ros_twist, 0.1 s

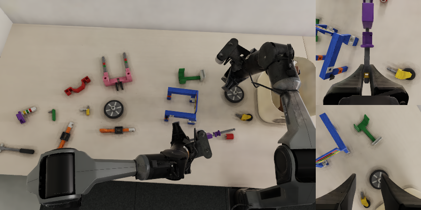R 385 -217 213, 27 21 -94, 80 -59 10, 37. L 170 -84 121, 46 -21 -86, -87 -29 -40, 8. Camera -3 0 878, 37 2 -93, 6 -100 0

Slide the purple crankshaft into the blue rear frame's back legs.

right_twist: {linear: {x: -0.001, y: 0.196, z: -0.145}, angular: {x: -0.05, y: 0.24, z: 0.86}}
right_gripper: {position: 0.036}
left_twist: {linear: {x: 0.065, y: 0.119, z: 0.072}, angular: {x: 0.56, y: -0.80, z: -0.31}}
left_gripper: {position: 0.000}
